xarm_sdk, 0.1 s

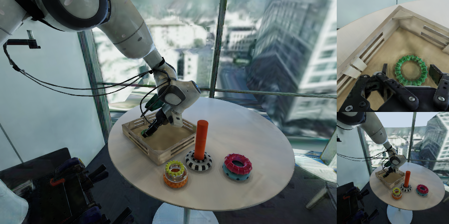R 539 152 21, -43 53 -74, 79 61 -2, 80. Camera 207 -444 489, 55 69 -47, 78 -62 0
arm.set_servo_cartesian([539.5, 152.3, 21.3, -178.2, -42.6, 126.2])
arm.set_gripper_position(774)

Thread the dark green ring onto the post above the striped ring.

arm.set_servo_cartesian([544.3, 158.7, 14.2, -179.6, -42.2, 126.7])
arm.set_gripper_position(779)
